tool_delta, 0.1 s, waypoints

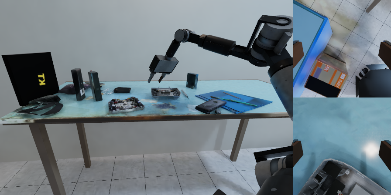R 50 215 832, -38 85 38, 83 13 54, 73. L -619 73 76, -17 95 26, 83 -1 56, 74. Base. Head -36 22. Camera 291, 0 37 93, 100 0 0

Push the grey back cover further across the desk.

R498513501493499513501 L500500500 B500500500 E501500
